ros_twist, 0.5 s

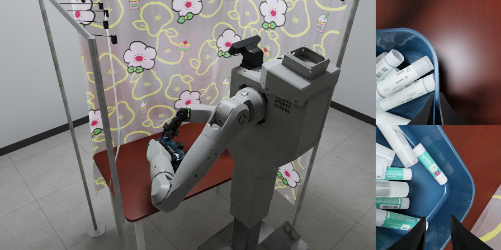R 557 183 102, 27 48 -83, 68 52 52, 27. L 397 225 62, 5 -56 -82, -97 16 -17, 6. Camera -775 1082 1307, 64 -52 -56, -63 -77 0

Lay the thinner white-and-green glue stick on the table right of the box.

right_twist: {linear: {x: 0.005, y: 0.080, z: -0.024}, angular: {x: -0.59, y: 0.07, z: 0.91}}
right_gripper: {position: 0.027}
left_twist: {linear: {x: 0.001, y: 0.001, z: 0.002}, angular: {x: 0.00, y: 0.00, z: 0.00}}
left_gripper: {position: 0.000}
